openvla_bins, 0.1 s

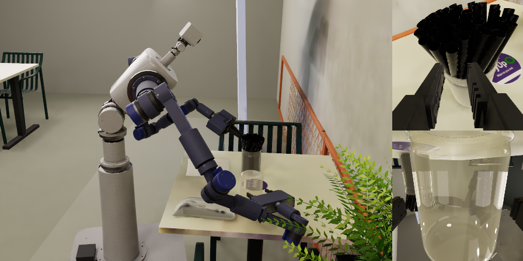R 257 261 1742, -41 -21 89, -91 14 -39, 82. L 209 18 2058, 78 56 -28, -56 42 -72, 17. Base. Camera 912, 0 -94 -34

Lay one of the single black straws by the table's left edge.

128 128 128 128 128 128 255 132 130 128 128 128 128 53 128 128 128
